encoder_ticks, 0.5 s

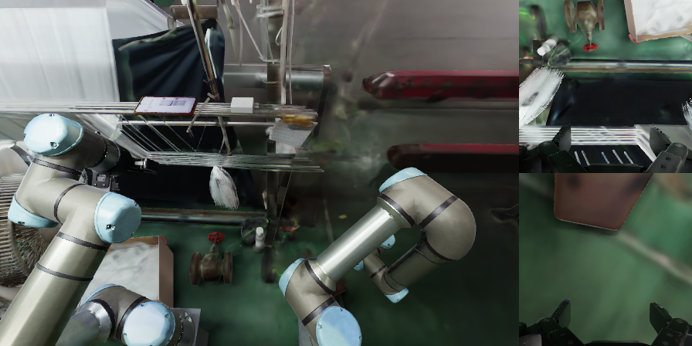R joints 34 -32 128 -191 -85 6, 373 -526 123, 12 -1 -99, 87 48 10, 87. L joints 72 -128 112 -103 -81 -14, 367 315 799, 48 2 -88, 1 100 3, 88. Camera -83 -64 1341, 63 4 -77, 3 -100 -2
2431,1687,3501,-120,1082,2115,87,2869,597,3324,882,1124,1890,88

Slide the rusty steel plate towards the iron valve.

2410,1843,3531,-273,1061,2192,87,2869,597,3324,882,1124,1890,88
